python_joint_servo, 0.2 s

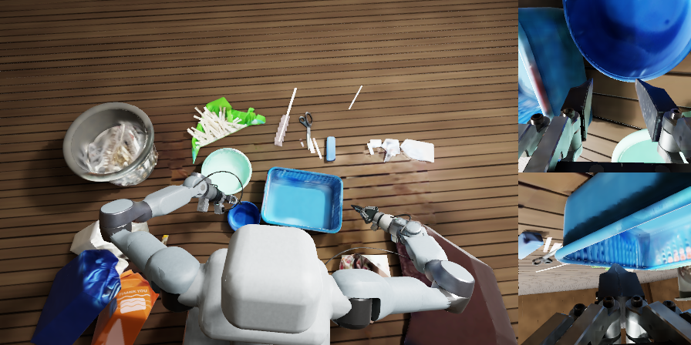R joints -43 21 -40 60 -116 -28 44, 402 -412 175, 51 65 -56, -74 66 9, 0. L joints 16 -37 62 -81 75 -35 -5, 380 147 124, 3 -58 -81, 15 81 -57, 37. Camera 16 24 1502, 36 2 -93, 8 -100 1
right.servo_j([-0.746, 0.373, -0.702, 1.045, -2.028, -0.481, 0.770])
right.gripper.move(0.000)
left.servo_j([0.273, -0.648, 1.086, -1.408, 1.315, -0.613, -0.084])
left.gripper.move(0.037)

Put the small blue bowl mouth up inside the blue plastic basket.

left.servo_j([0.207, -0.653, 1.167, -1.404, 1.287, -0.642, -0.040])
